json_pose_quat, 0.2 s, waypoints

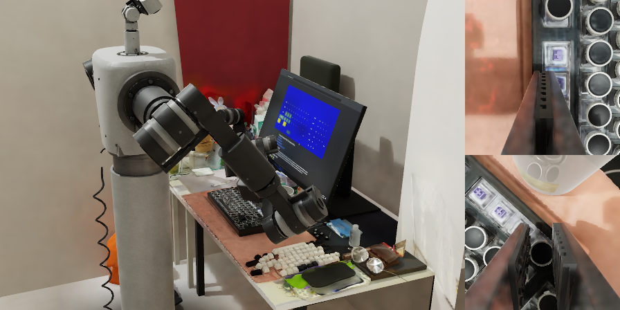R 417 -48 54, 36 23 -90, 65 -76 7, 14. L 429 149 47, 0 -36 -93, -100 3 -1, 0. Camera -336 -1593 884, 35 87 -34, 93 -38 0
{"right": {"position": [0.417, -0.048, 0.054], "rotation": [0.044, -0.912, -0.346, -0.217], "gripper": 0.014}, "left": {"position": [0.429, 0.149, 0.047], "rotation": [0.129, 0.683, -0.707, 0.130], "gripper": 0.000}}

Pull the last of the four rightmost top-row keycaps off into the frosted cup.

{"right": {"position": [0.415, -0.047, 0.069], "rotation": [0.048, -0.911, -0.348, -0.216], "gripper": 0.006}}
